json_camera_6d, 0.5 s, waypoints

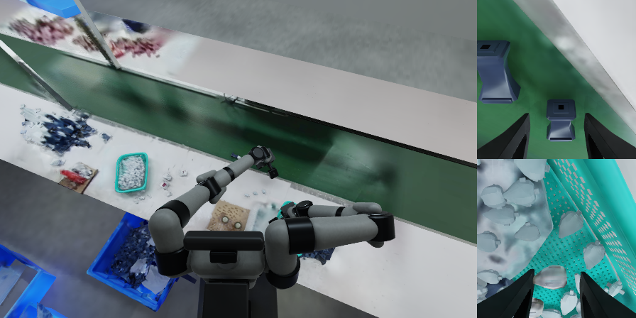R 234 282 1184, 2 51 86, -45 -77 46, 35. L 115 21 1351, -9 29 95, -87 44 -22, 42. Camera 1198, -2 -50 -86
{"right": {"position": [0.234, 0.282, 1.184], "rotation": [-0.894, 0.396, -0.209, -0.447, -0.766, 0.461], "gripper": 0.035}, "left": {"position": [0.115, 0.021, 1.351], "rotation": [0.483, 0.849, -0.213, -0.871, 0.439, -0.222], "gripper": 0.042}}

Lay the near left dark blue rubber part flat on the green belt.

{"right": {"position": [0.233, 0.249, 1.132], "rotation": [-0.897, 0.391, -0.208, -0.442, -0.769, 0.462], "gripper": 0.036}, "left": {"position": [0.059, 0.025, 1.282], "rotation": [0.595, 0.784, -0.175, -0.794, 0.541, -0.279], "gripper": 0.043}}
